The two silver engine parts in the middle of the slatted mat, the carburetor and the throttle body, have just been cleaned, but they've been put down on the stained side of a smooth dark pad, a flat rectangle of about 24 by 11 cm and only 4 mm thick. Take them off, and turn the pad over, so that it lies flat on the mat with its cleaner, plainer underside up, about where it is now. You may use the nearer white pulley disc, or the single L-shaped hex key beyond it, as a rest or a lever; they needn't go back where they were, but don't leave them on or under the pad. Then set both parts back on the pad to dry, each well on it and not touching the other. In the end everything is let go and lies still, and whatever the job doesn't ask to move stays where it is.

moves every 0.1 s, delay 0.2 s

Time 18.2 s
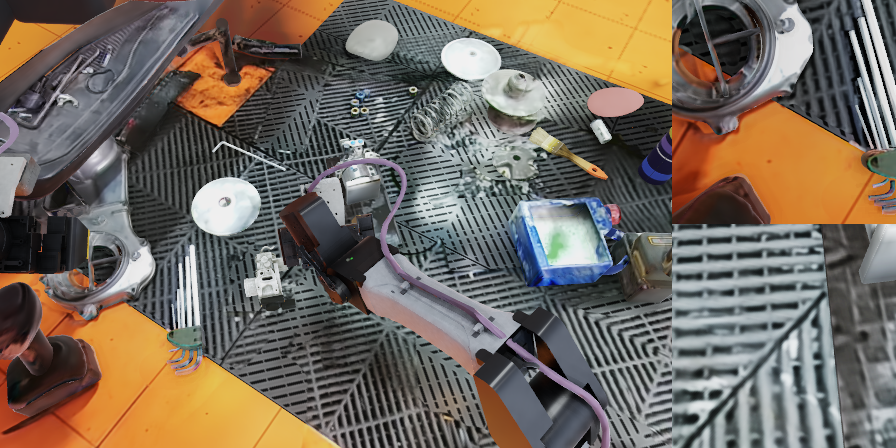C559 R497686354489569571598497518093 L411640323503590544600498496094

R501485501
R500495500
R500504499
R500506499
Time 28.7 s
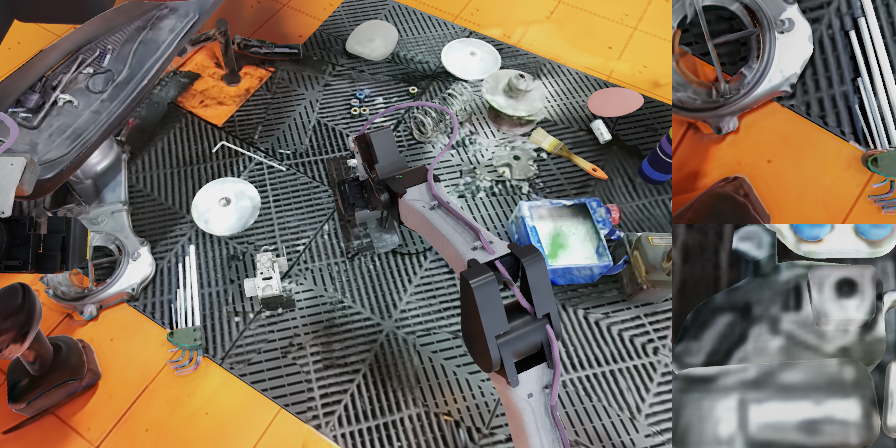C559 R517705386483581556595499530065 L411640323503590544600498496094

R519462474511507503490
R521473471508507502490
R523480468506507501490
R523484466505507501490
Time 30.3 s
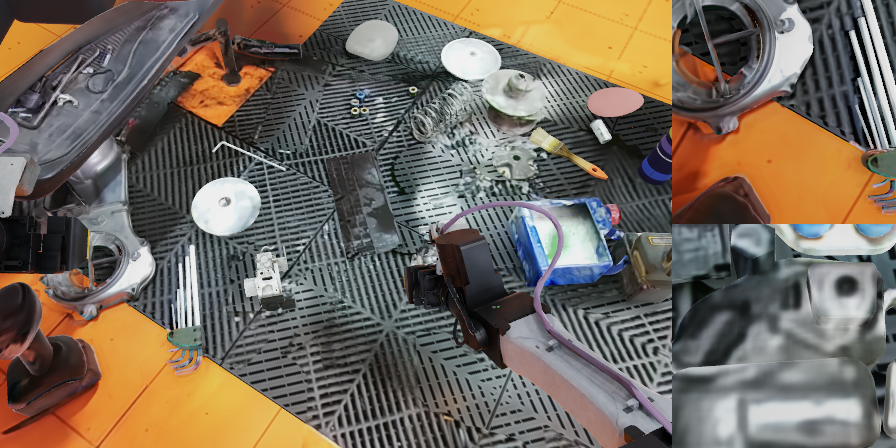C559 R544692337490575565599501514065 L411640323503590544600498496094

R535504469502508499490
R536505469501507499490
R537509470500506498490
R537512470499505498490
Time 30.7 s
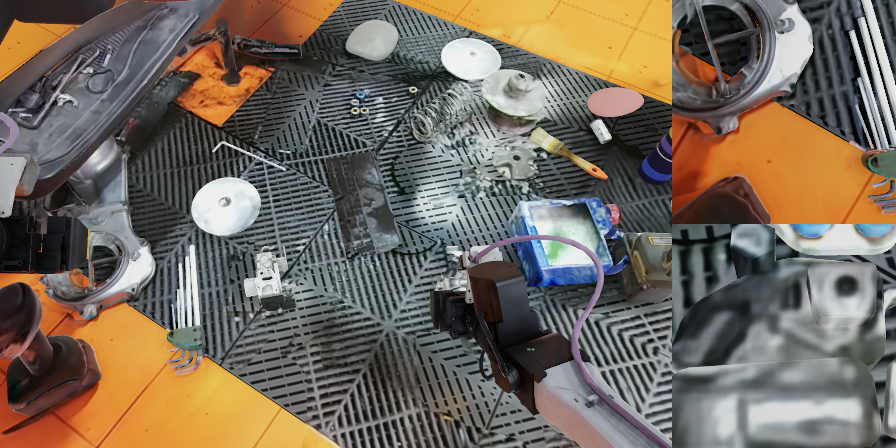C559 R554692327494573568600501507065 L411640323503590544600498496094

R533514473498503498490
R533520475497501498490
R533523477496500499490
R523521483497499499490
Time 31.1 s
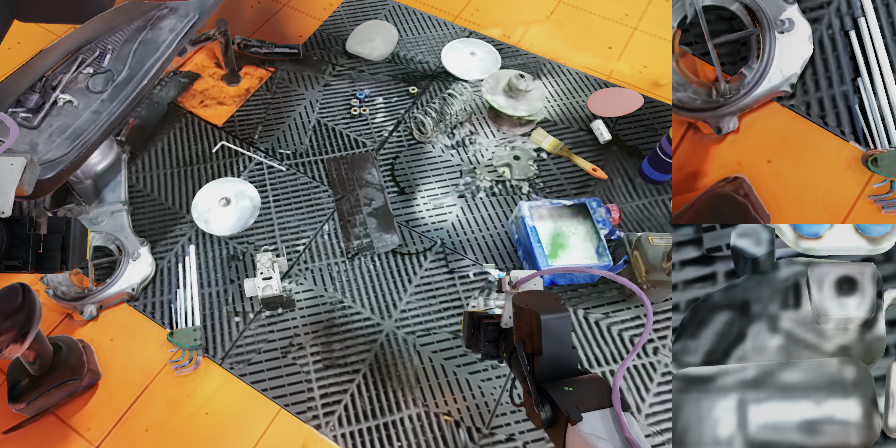C559 R565693320499571570600501500065 L411640323503590544600498496094

R516521488498497499490
R511521492500496499490
R507523496501496500490
R507524498501497500490
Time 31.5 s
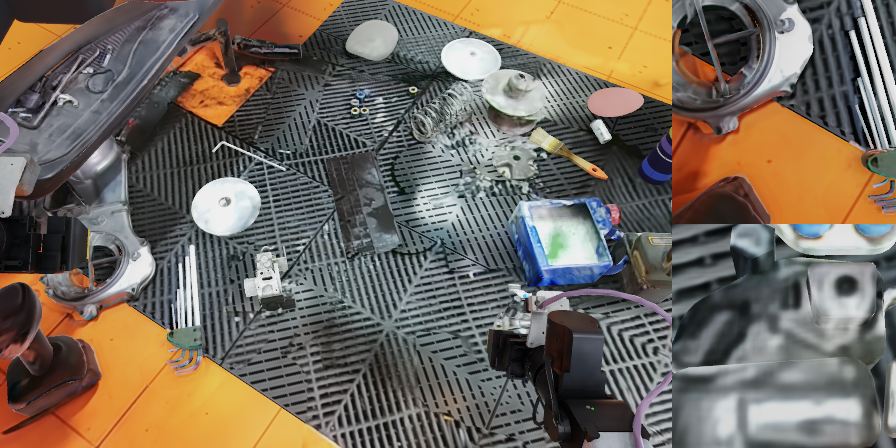C559 R576700313503574568600500496065 L411640323503590544600498496094

R502521501501497500490
R499517503502497500490
R499509504503497500490
R499506503502498500490
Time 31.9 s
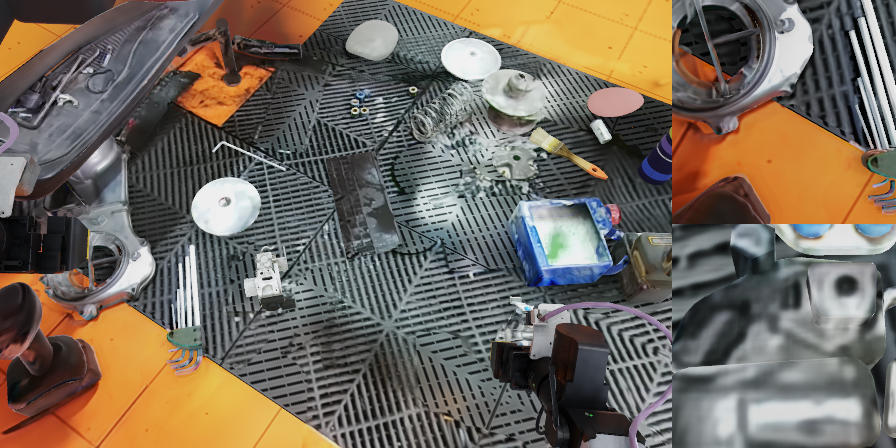C559 R579707311502575567600500497065 L411640323503590544600498496094

R499506500500498500530
R499506499500499500530
R499507498499499500526
R499512492495499501500
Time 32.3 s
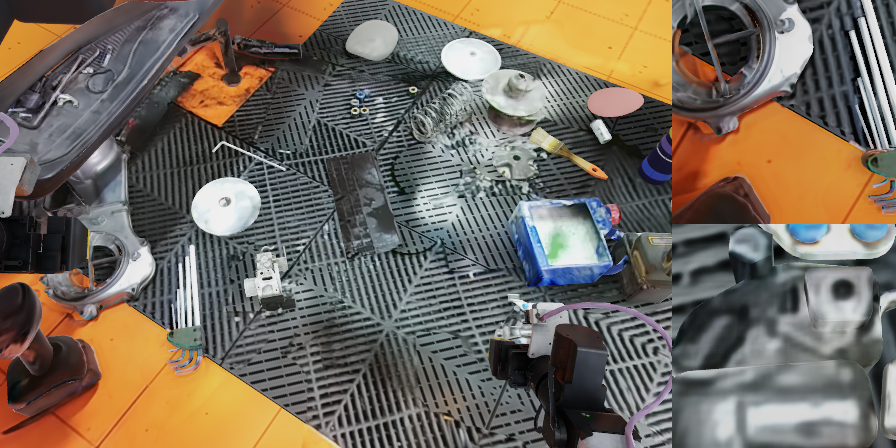C559 R578706314502571570600500498080 L411640323503590544600498496094

R498516488493499501500
R498517488493499501500
R498515488493500501500
R498512490494500501500
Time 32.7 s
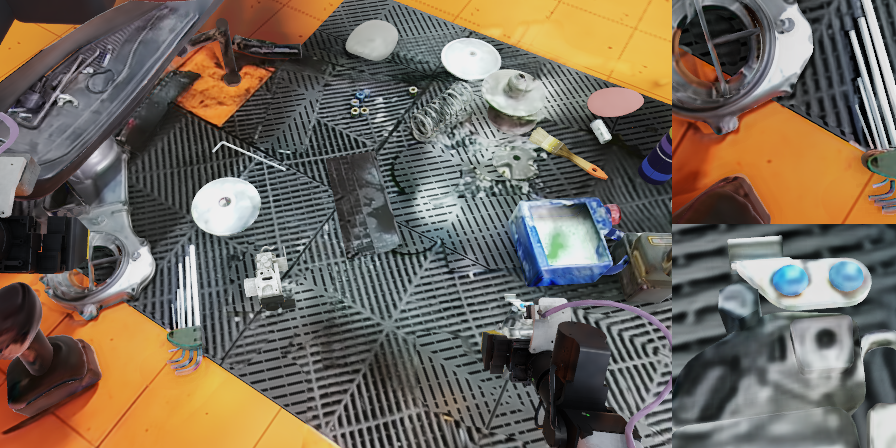C559 R579705315501569572600500498093 L411640323503590544600498496094

R499506494496500500500
R500503497
hold
R500490492
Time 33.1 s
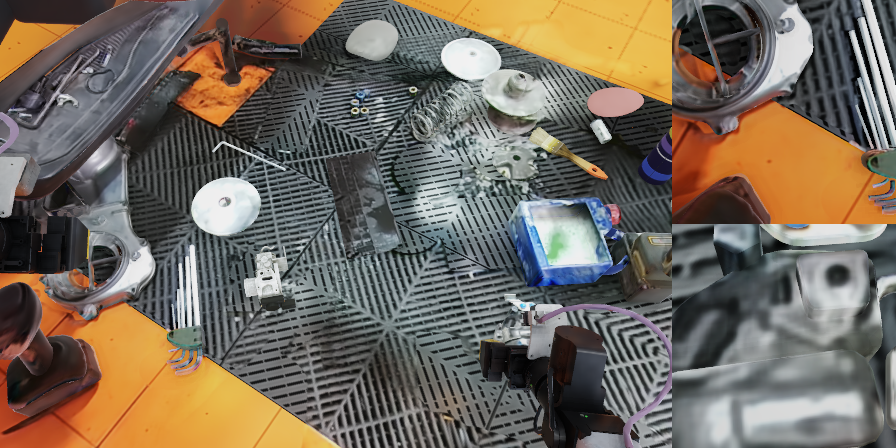C559 R578708313501573569600500499093 L411640323503590544600498496094

R499479484
R500465480
R500460479
R499460481
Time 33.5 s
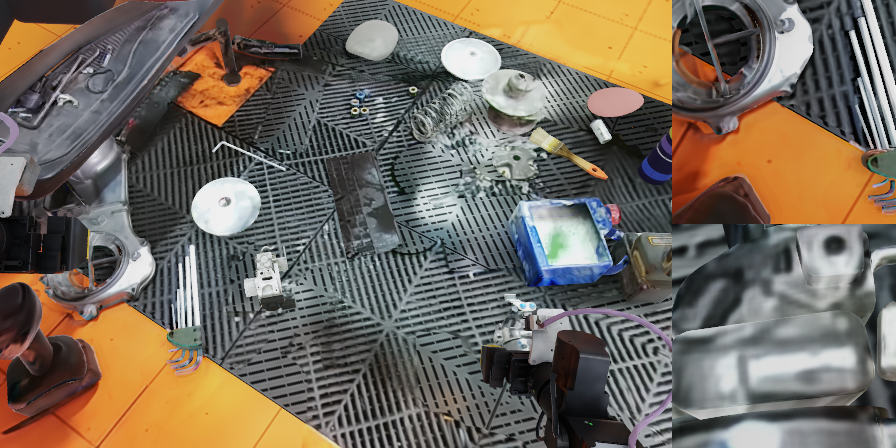C559 R578705310501573569600500499093 L411640323503590544600498496094

R498461481496500501500
R493466490495499500500
R488468500496499500500
R482476515497499499500
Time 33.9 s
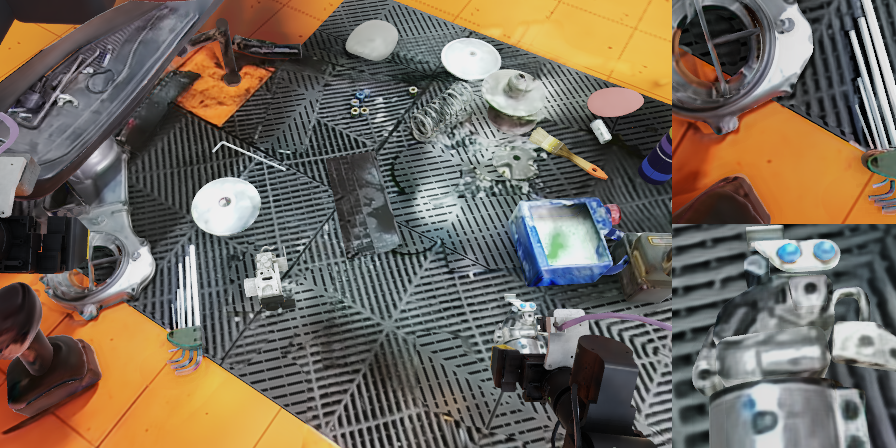C559 R578693306501570571600500499093 L411640323503590544600498496094

R479483526498500499500
R485488525
R487487532503504499500
R485483539507504499500
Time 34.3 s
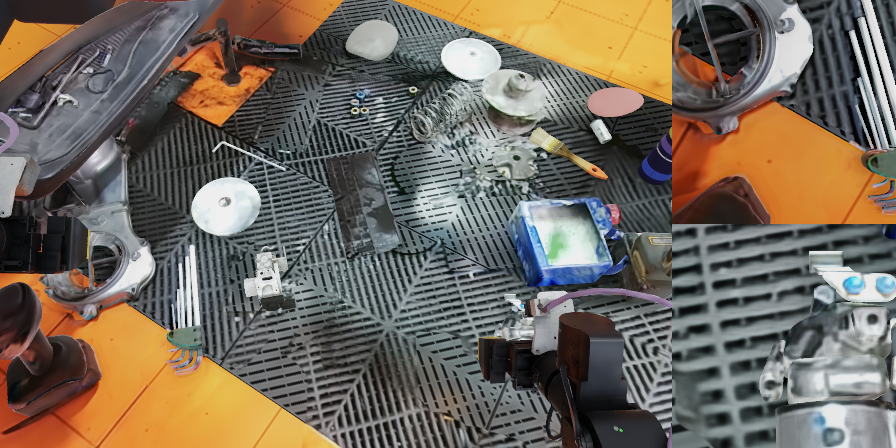C559 R570687308496576565600500506093 L411640323503590544600498496094

R481481546509502499500
R486481539509503499500
R489480535510503500500 L508506500502499500500
R490480532509503500500 L514510499503499500500
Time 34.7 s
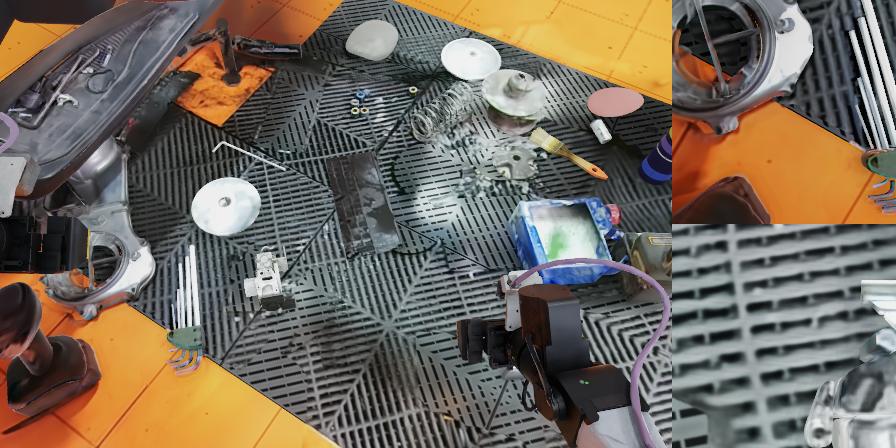C559 R564690316497579561600498507093 L411640323503590544600498496094

R489482531509502500500 L517512499504498500500
R489483528508502500500 L514507501506497501500
R492483525508503500500 L510504503506495501500
R493483523507503500500 L507503504505495501500
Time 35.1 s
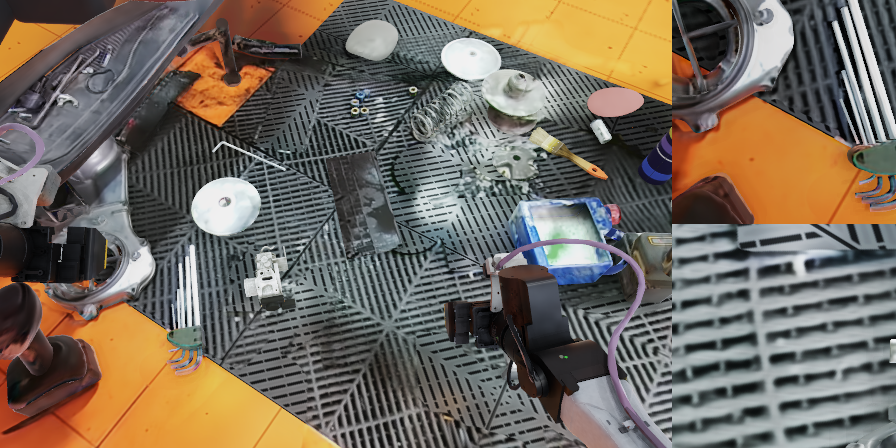C559 R561689322498578563600497508093 L416644322505590544600498494094

R494483521507503500500 L505502504505495501500
R494484520507502500500 L504503503504496500500
R494485519507502501500 L505503502504496500500
R494485519507502501500 L506502501504497500500
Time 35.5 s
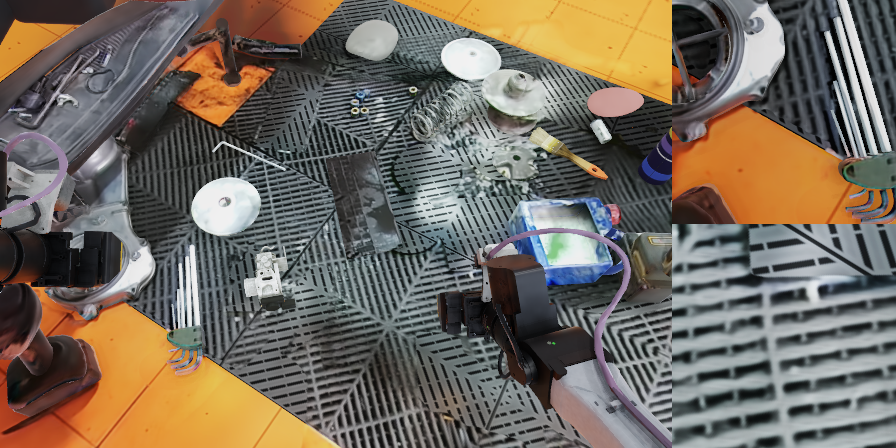C559 R559689326498578563600496508093 L419646322503588547600499496094

R495485517507502501500 L505501501504497501500
R496484515507502501500 L501499501503497501500
R497484514506502500500 L499498502503497500500
R497484513506502500500 L498498502502498500500
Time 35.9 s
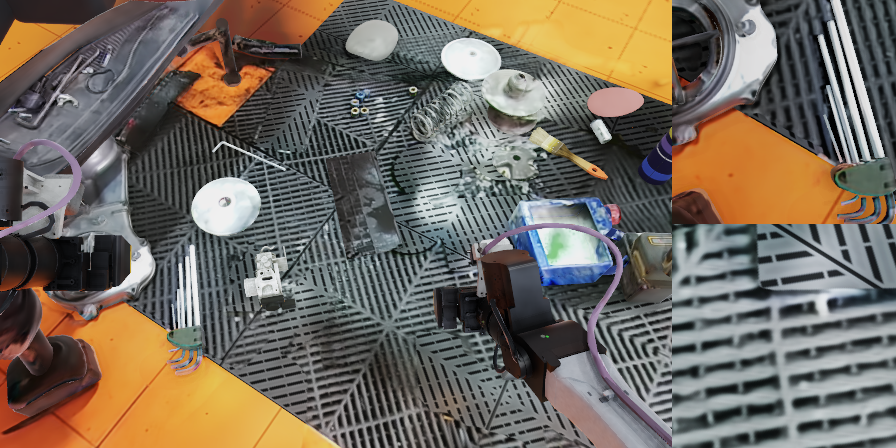C559 R558689328498577563600496508093 L421648322502588548600499497094

R498485512506502500500 L499498501
R499486510506502501500
R499488509505502501500
R499491507504502501500
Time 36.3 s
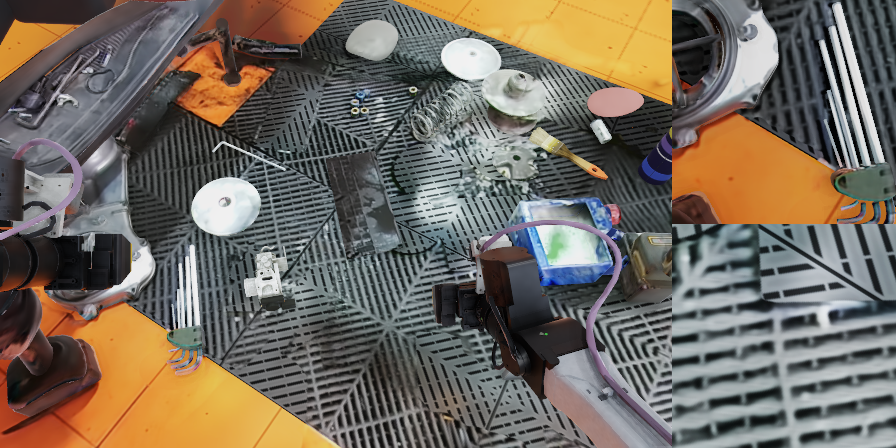C559 R557688329498577564600496508093 L421648322502587549600499498094

R499494504
R500498502
hold
hold
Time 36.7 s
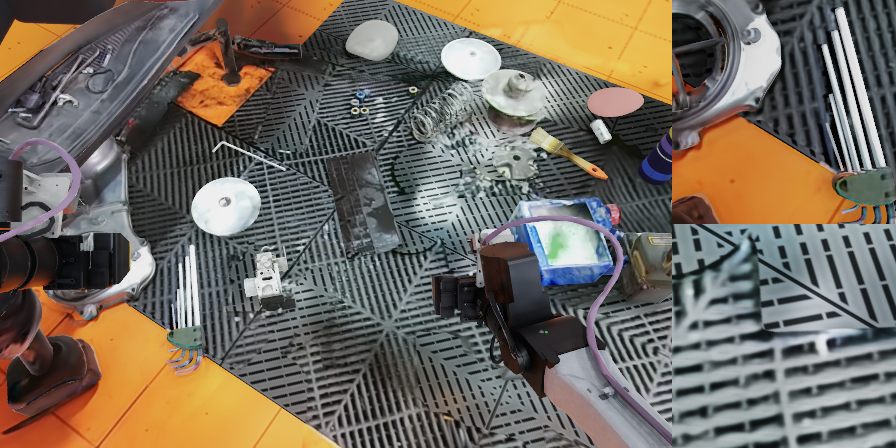C559 R557685331499573568600497506093 L420647322501587550600499499094

hold
R492502511499499499500 L512510500503499501500
R484503523499498499500 L524519499505498501500
R477503532499497499500 L533524499507496501500
R482502525 L523516500506494499500
R482501525501498499500 L521522499504491498500
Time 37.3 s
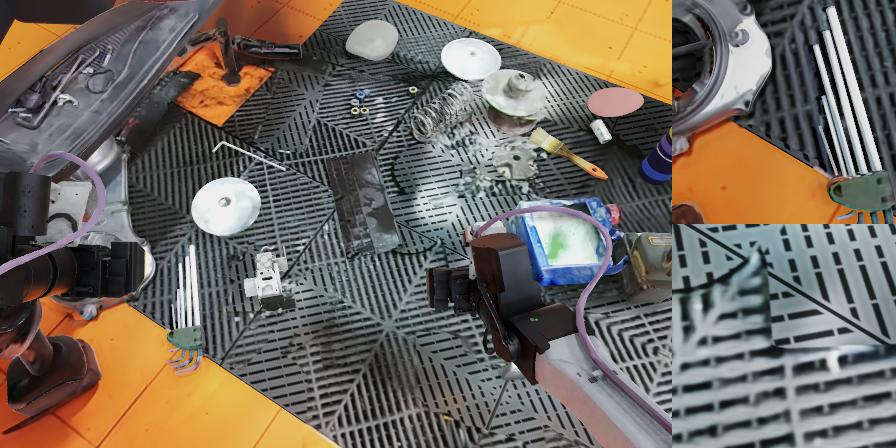C559 R555685334499574567600496506093 L424650322500586552600501498094

R481501527 L522519504507490499500
R477502533500498498500 L529521504510491500500
R482503525 L521513505509491500500
R483503524500498499500 L519512507511490500500
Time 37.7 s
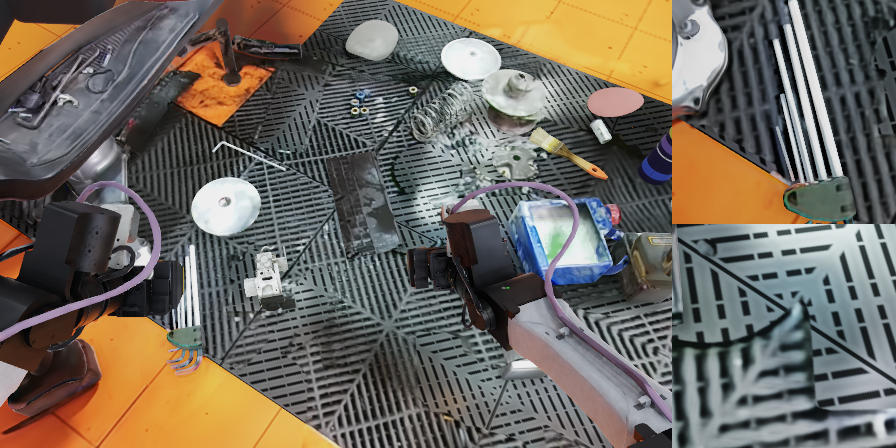C559 R548686343498574567599495509093 L434658320499584555600501499094

R482504525 L521512508512489499500
R478505531499498498500 L528519506511490500500
R482506523498498498500 L522514506509491500500
R483508521498498498500 L521515508509490500500
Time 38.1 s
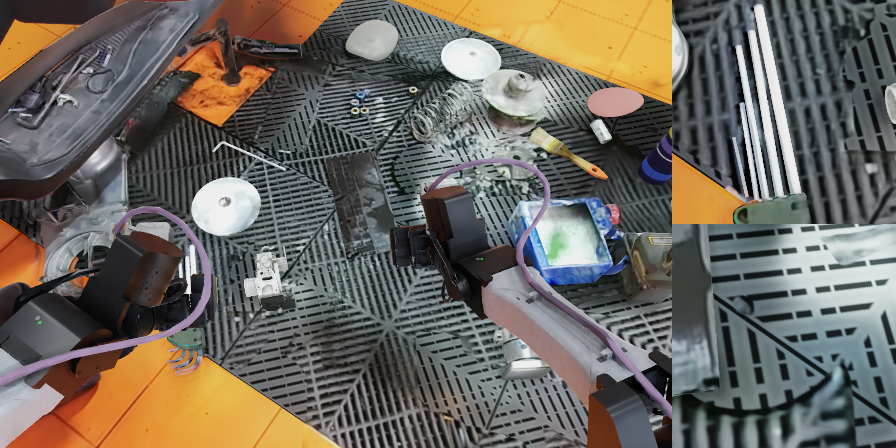C559 R540686354497573568599494511093 L445666319497579562600502502094

R483509521497498497500 L522516507510490500500
R479510527496498497500 L529522505511491501500
R484512519496498497500 L522517505509492501500
R484513518495497496500 L520517506510491500500
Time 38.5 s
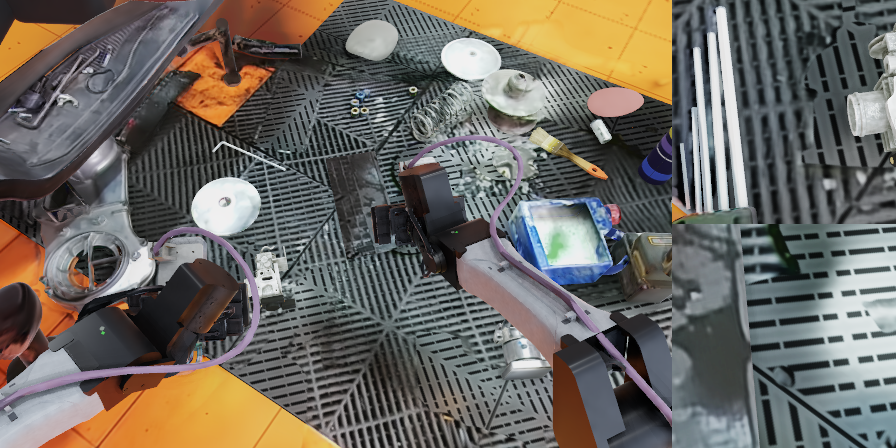C559 R533686365495572569599494513093 L454673319494574567600502507094

R484514520495497496500 L522516507511491500500
R479513528495497496500 L528522505511491501500
R476518528495496495500 L528527506510492502500
R476522525494496495500 L524527509510492501500
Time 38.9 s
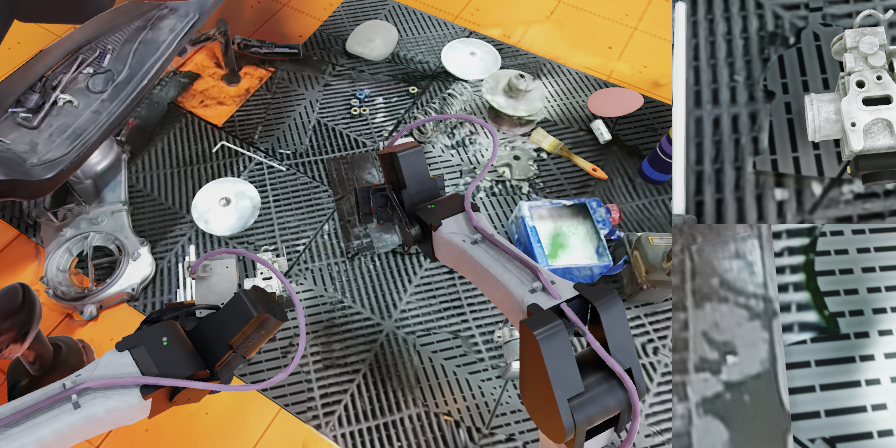C559 R527686375494571570599494514093 L464680320490569572599502511094

R481524519494497494500 L518521510510492500500
R482529517493497494500 L511521514509494500500
R483532514493497494500 L505521516507495500500
R487530510494498495500 L501518516505496501500
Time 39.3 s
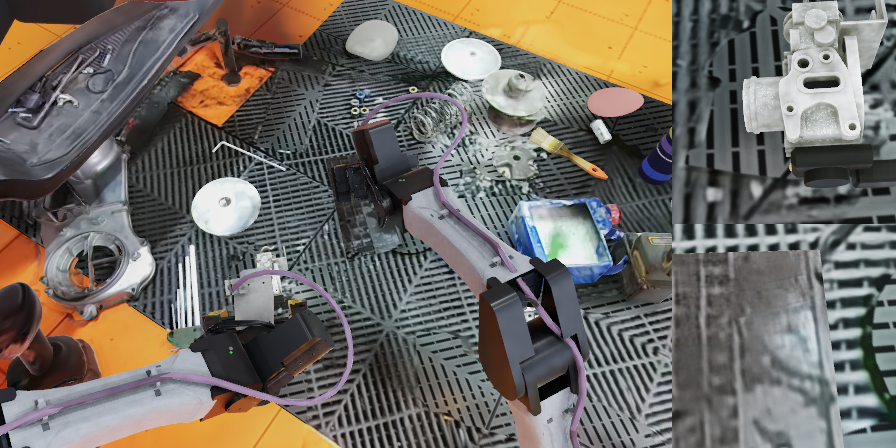C559 R518688385493571570598493517093 L472688321487565575599503515094

R490533504494498495500 L499511511504497502500
R492532501494498495500 L497504508503498502500
R493529502495499496500 L494501506502498503500
R494527501495499497500 L493502504501498504500
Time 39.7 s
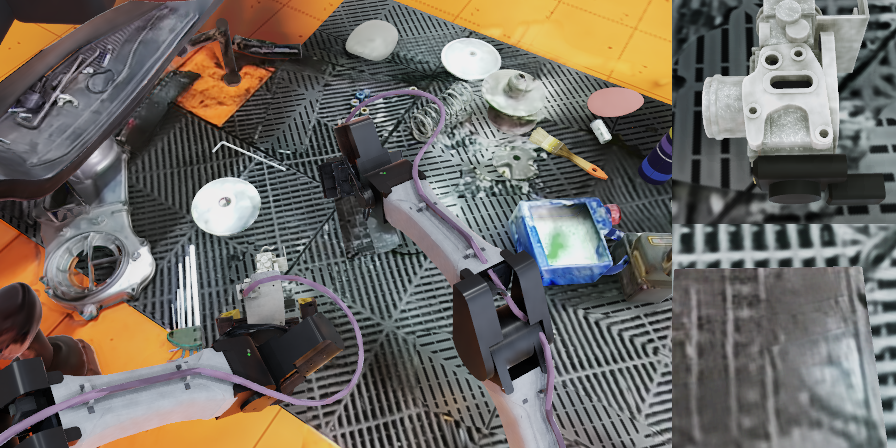C559 R512694391493572569598492518093 L475694323487562578598499517094

R496525498495499497500 L492502504501498505500
R498524497496499497500 L491503503501498505500
R499523496496499497500 L492503503500498505500
R499522497496499497500 L494503501500499504500
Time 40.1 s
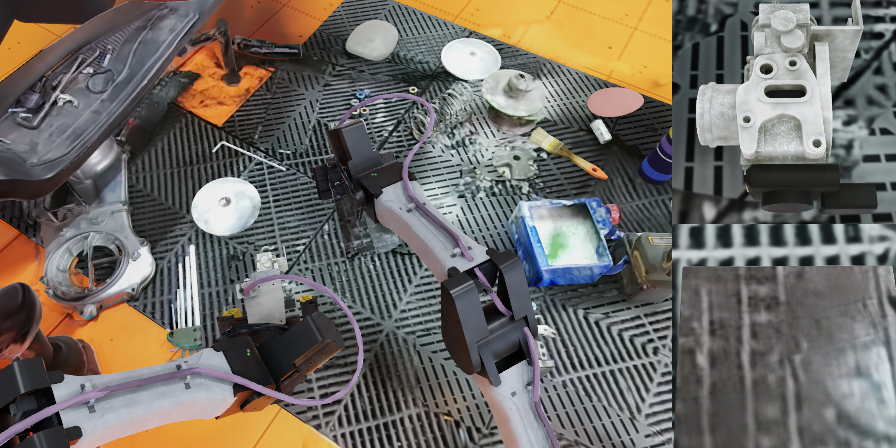C559 R510699393494573568598491519093 L475694324487560579598498518094

R498523498497499497500 L497502500499500503500
R498523498497499498500 L498501499
R498519498498499498500
R499515498
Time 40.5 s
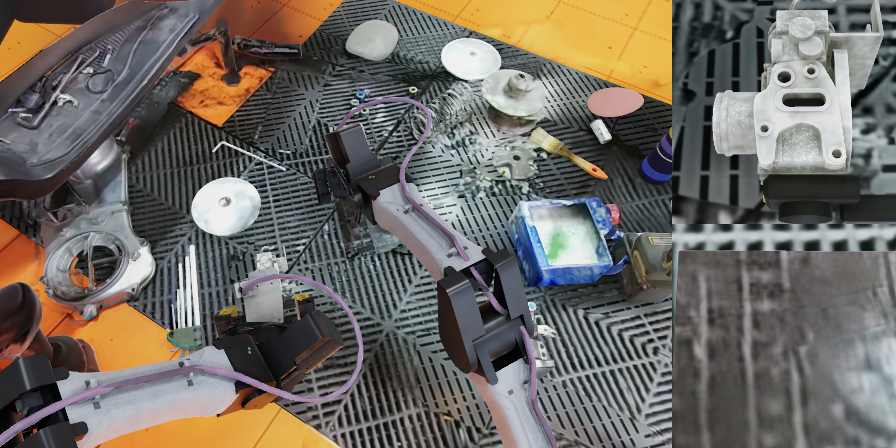C559 R510702393494574567598491519093 L474694325484560579598501519094

R499513498
R500514497497499498500
R500515496497499498500
R500515496497499498500
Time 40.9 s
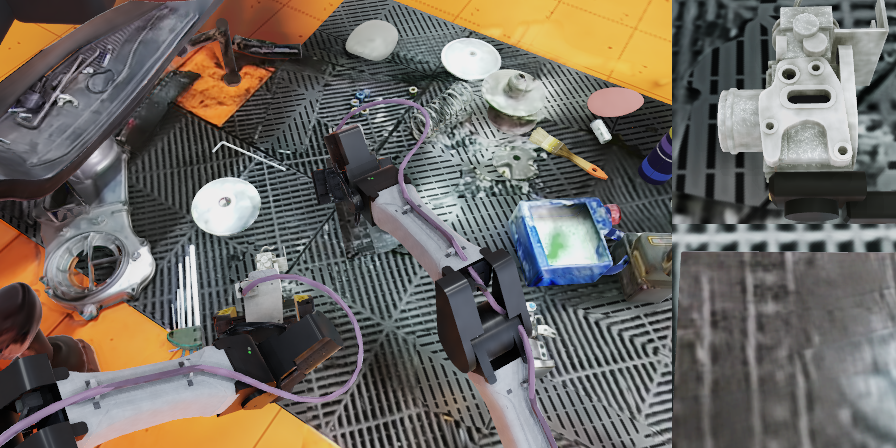C559 R509702393494573568598491519093 L473695325484560578598502519094

R500513496497499498500
R500511496498500498500
R500507497
R501504498
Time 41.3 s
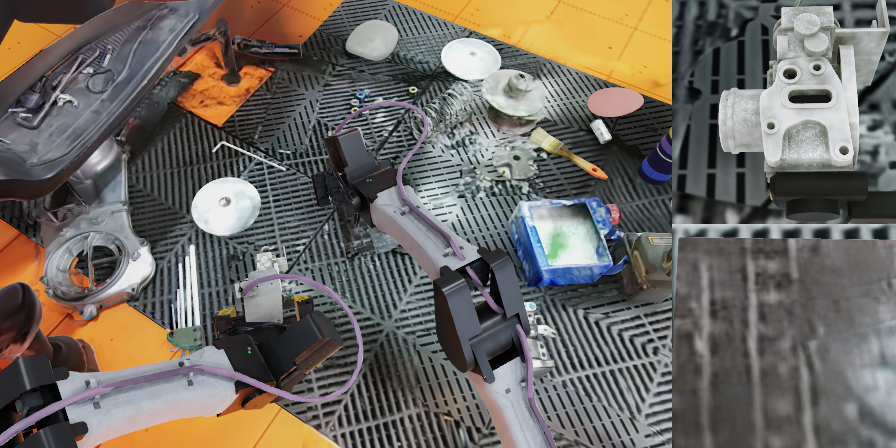C559 R509705393494574567598490519093 L473695325483560578598502519094

R502503498
R502503499
R502503498
R502502499
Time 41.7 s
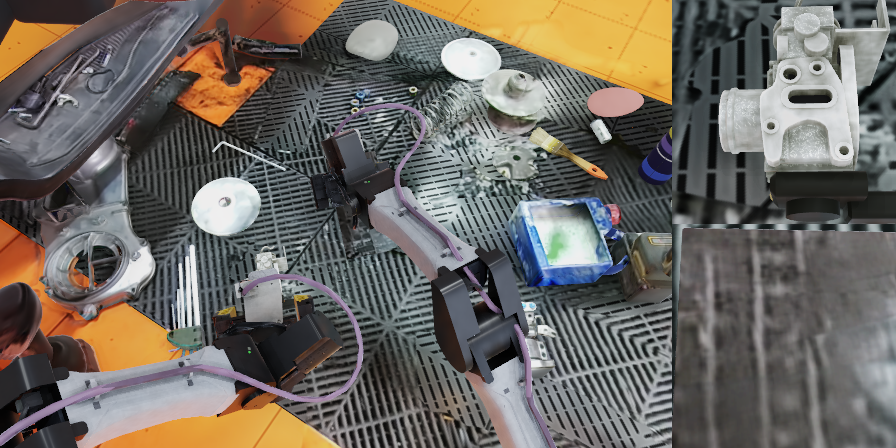C559 R509705393495575566598490519093 L473695325483560578598502519094

R502501499
hold
hold
hold
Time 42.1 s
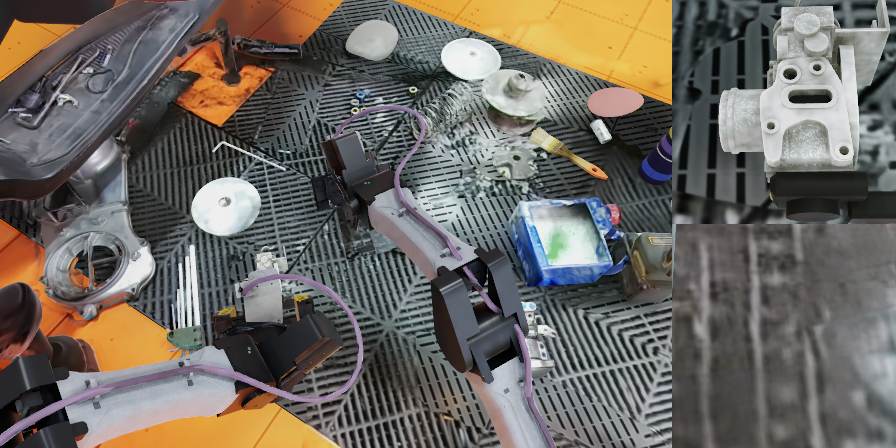C559 R509706392495575566598489519093 L473695325483560578598502519094

R501502500 L512491505
R501505500 L524482510501500499500
R501505500 L527479511
R500505502500499501500 L530481511503502494493
R499505503 L527486509504503492493
R499508504 L530491510506505487483
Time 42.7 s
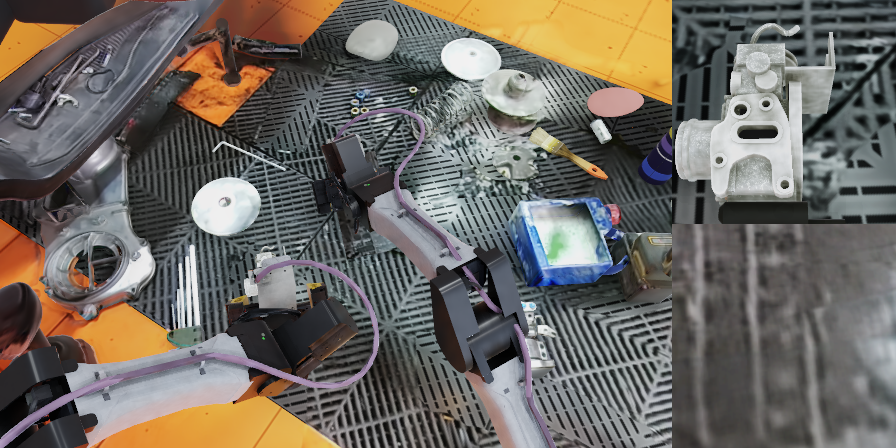C559 R510708391496576565597489519093 L479690328485559579598500519093

R499511503 L536491512508507482487
R499513503 L538492512510508478480
R499513503501498501500 L537496511511509476487
R498511504 L537497511511510475481
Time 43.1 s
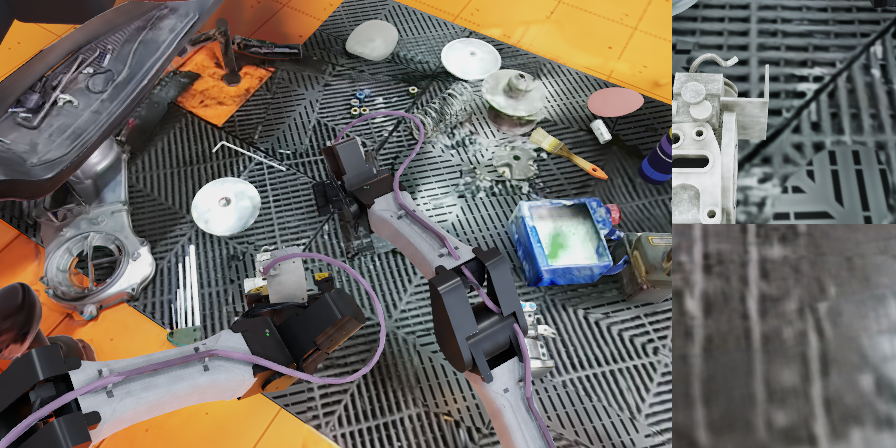C559 R510709391496576565597489519093 L485687331491557582598491517076

R498511504502498502500 L539495512512510474487
R499511502 L541492513513511472480
R499510501 L540490514514510471487
R505510496 L531488511511508478493
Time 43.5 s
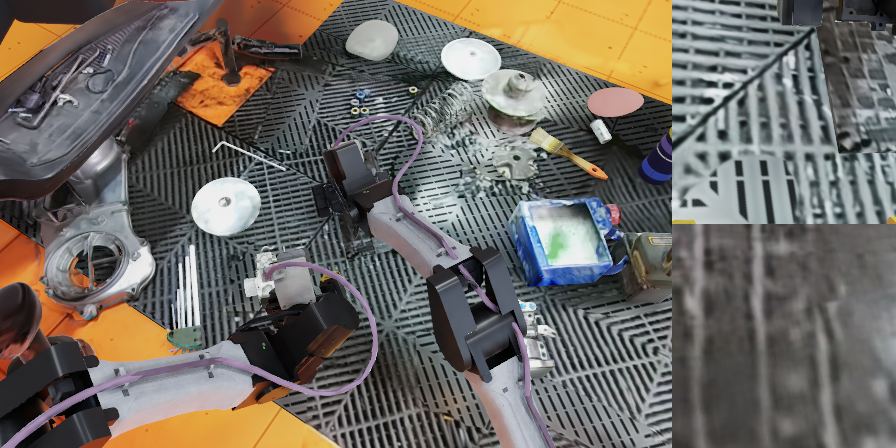C559 R509712392495574567597489520093 L494689334510548587594468507048

R510509493497499500500 L522485507508506484500
R514509490496498500500 L515484504506504489500
R517509487495498499500 L509488502504503493500
R517508487494498498500 L506493501503502496500
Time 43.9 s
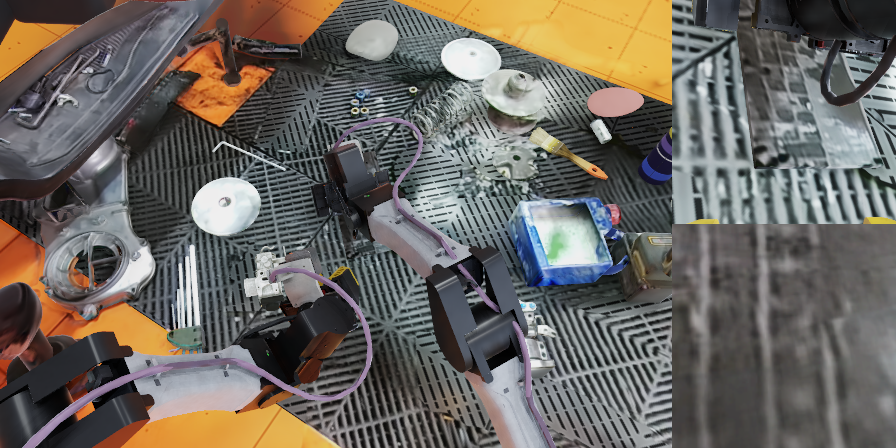C559 R509712393493572569598490520093 L501689337523538590588452498039

R518508487494499497500 L505496500502502497500
R518507488494499497500 L504497500
R520507488493499497500 L503499499
R519507488493499497500
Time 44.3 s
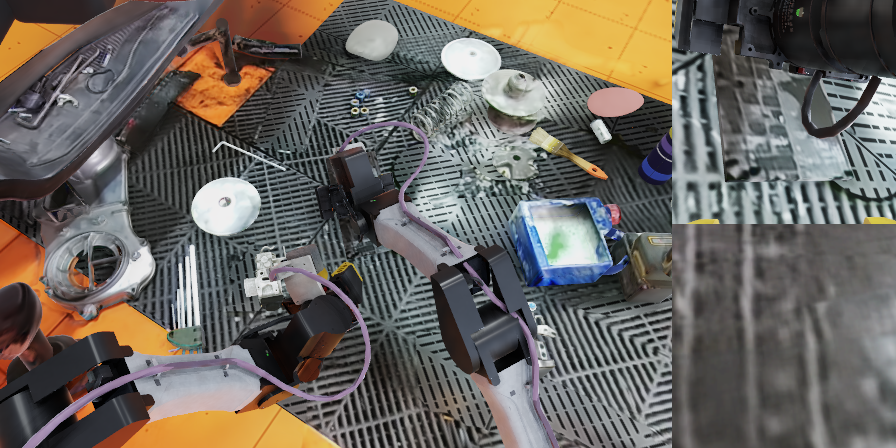C559 R511712392492571570597491521093 L502687337525535590585448496039

R516508490493499498500
R513509490493500499500 L500502499
R512510490493500500500 L500502499
R511512490493500502500 L500502499
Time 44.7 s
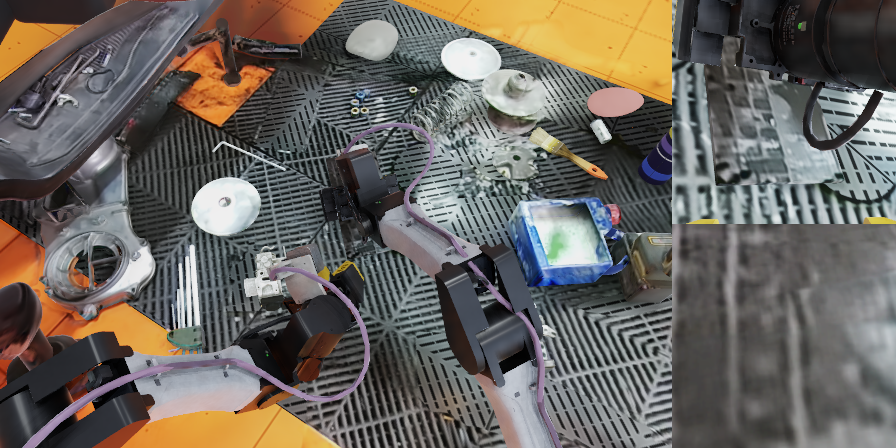C559 R512712391491571570597492521093 L503686337526534590585447495039

R511512490493500501500 L500502499
R511511490493500500500
R511511490493500499500
R511510490493501498500
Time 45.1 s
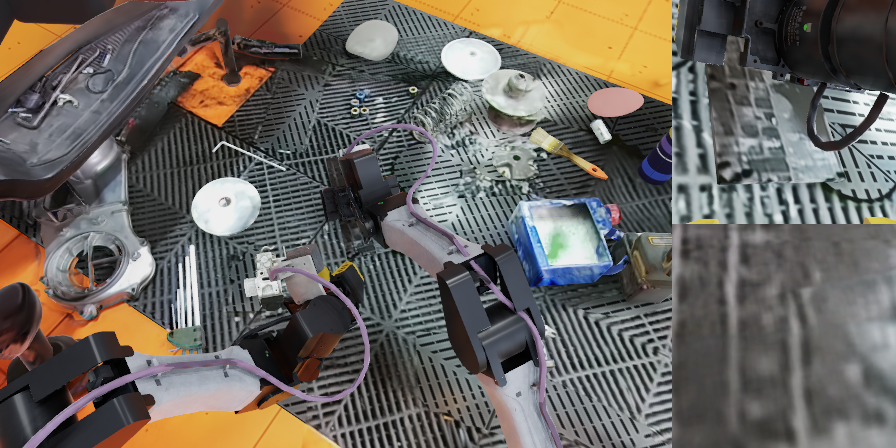C559 R512712391488571569597495522093 L503686337526534590585447495039

R511510490493501498500
R511510490493501498500
R511510490493500498500
R510509491494500498500
R509508492495501498500
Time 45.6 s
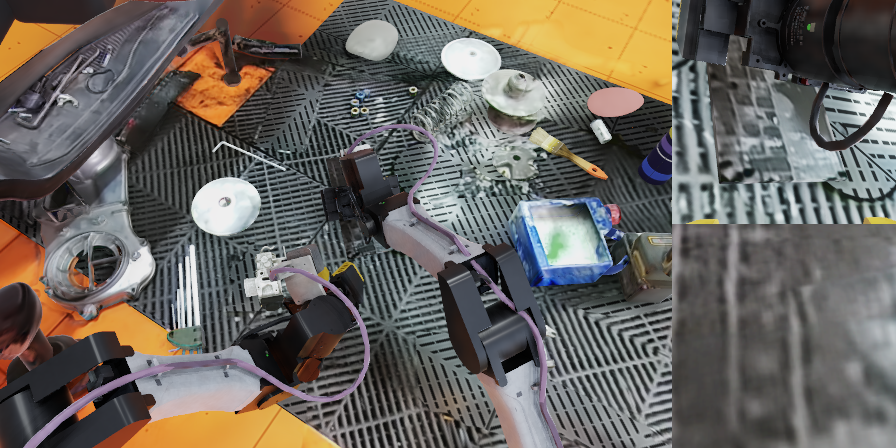C559 R512713391487571569597496522093 L503686337526534590585447495039

R507508494495501498500
R506508495496501498500
R505507496497501498500
R504507497497501498500
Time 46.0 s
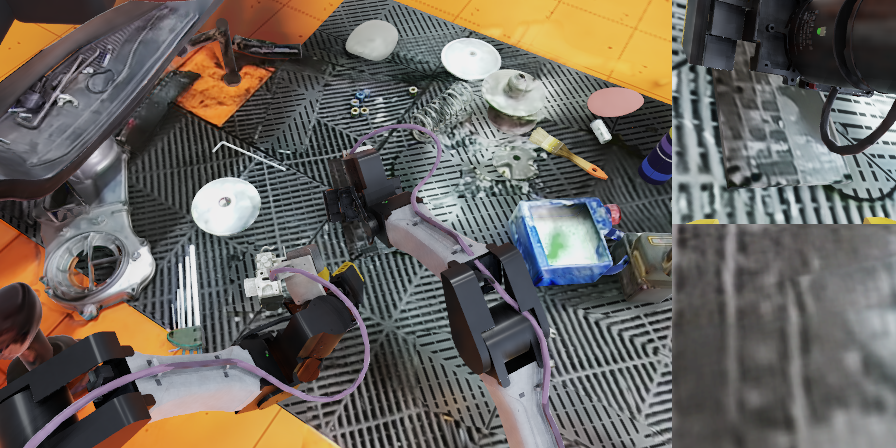C559 R513713390487573567597496522093 L503686337526534590585447495039

R504507497497501498500
R504507497
R503507498
R503507499
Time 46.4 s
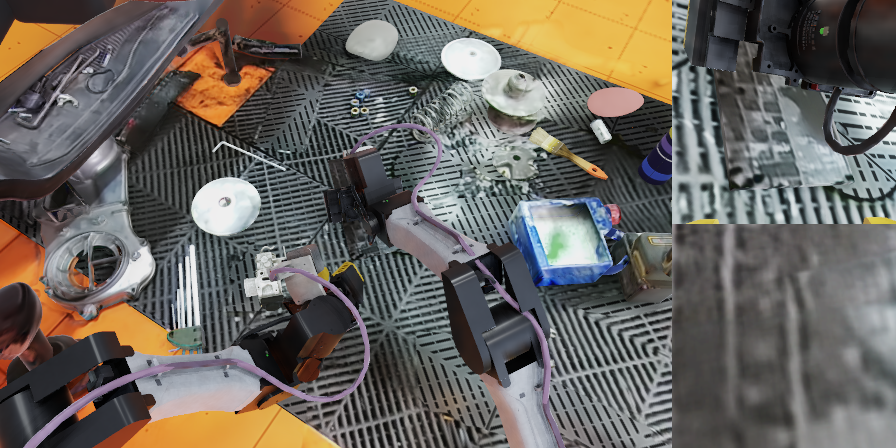C559 R514713389488574566597496522093 L503686337526534590585447495039

R503507499
R502506499
R502506499
R502506499
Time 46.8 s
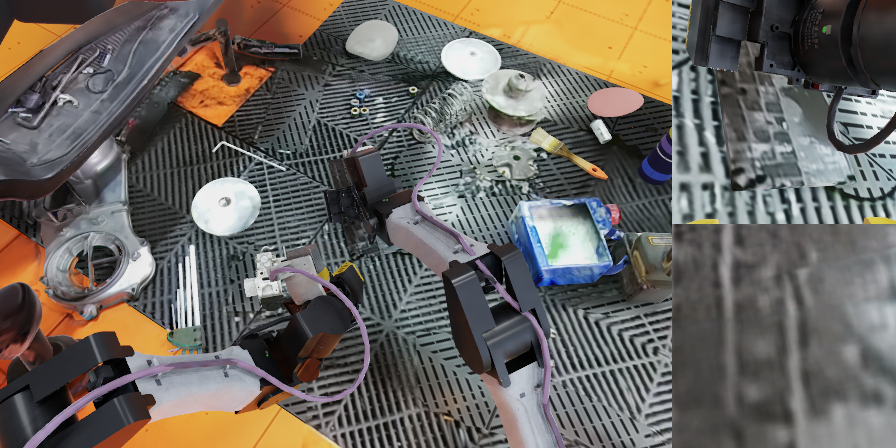C559 R514713389488574566598496522093 L503687337526534590585448495039

R501506500
R502506500
R502506500
R501506500
R501506500
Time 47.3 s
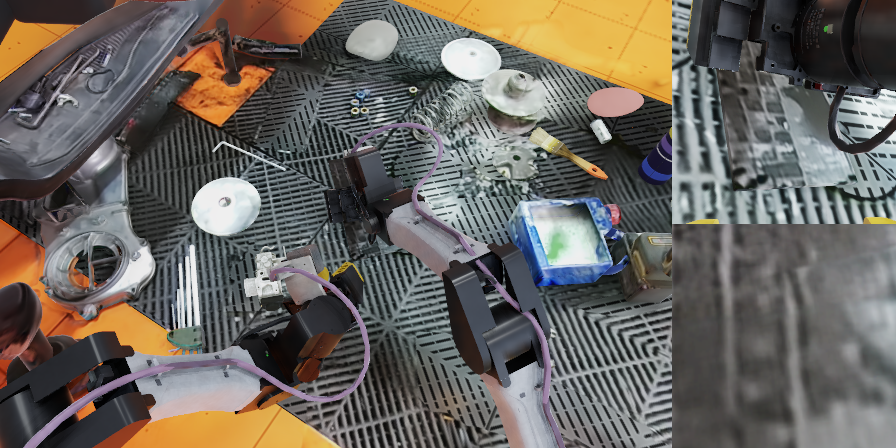C559 R514713389488575566598496522093 L503687337526534590585448495039

R501506500
R501506500
R501506500
R502508498500499501494
R503511497499498503494
R503511497499498504494
R503510497498499505500
R503510497497499505500
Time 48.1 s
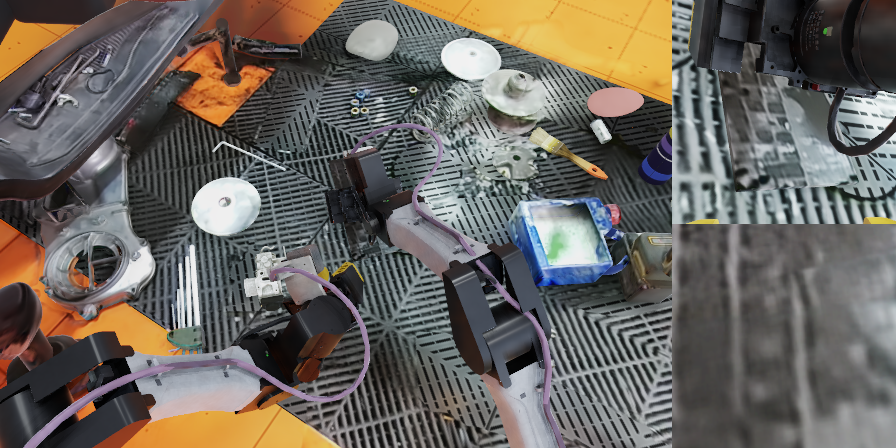C559 R514713389488574566597496523090 L503687337526534590585448495039

R504509497497499506500
R504508497496499508500
R504508497496500509500
R505506498495500511500
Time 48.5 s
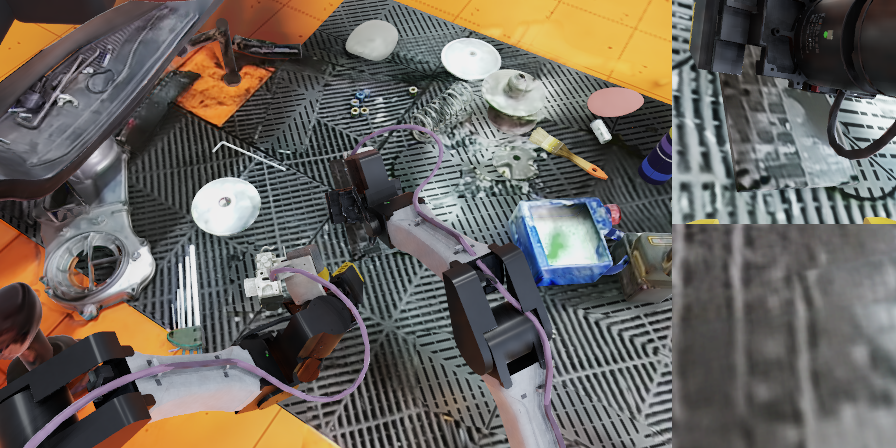C559 R514713389487573567597496523088 L503687337526534590585448495039

R505505498495500513500
R505503498494501516500 L507501505503494498500
R504502499494501519500 L515502510505488497500
R504501499494502520495 L522500515508482494500
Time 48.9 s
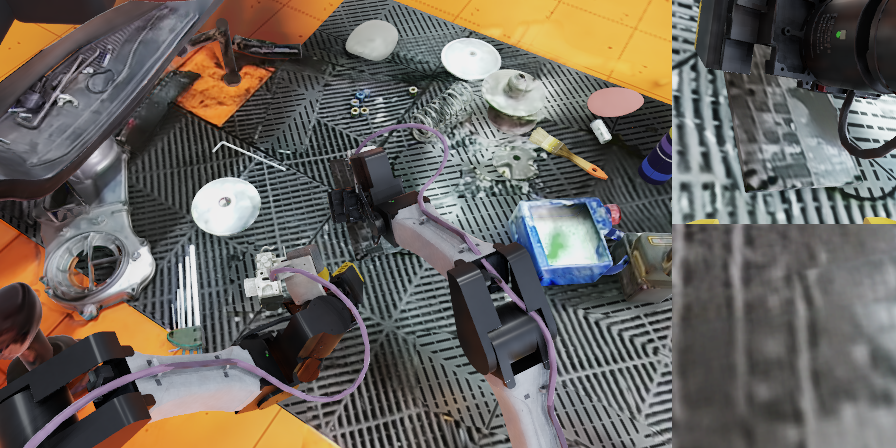C559 R515712389483574565597500525088 L502687337526534590585448495039

R504501499494502521495 L527492516510480491500
R504501499494502522500 L524487516512478490500
R505501500493502523500 L521486517512477490500
R505501500493502523500 L518490516511477491500
